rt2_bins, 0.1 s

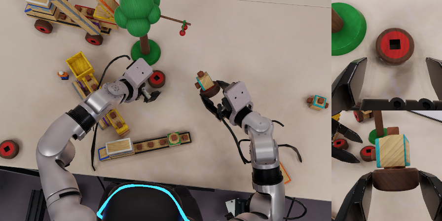R 363 -124 111, 66 66 -37, 70 -71 -3, 51. L 399 42 33, 51 -49 -71, -70 -72 0, 72. Camera 75 -31 917, 27 2 -96, 9 -100 0

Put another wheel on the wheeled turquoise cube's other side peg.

0 128 128 128 128 128 128 221 131 125 126 126 127 128 37
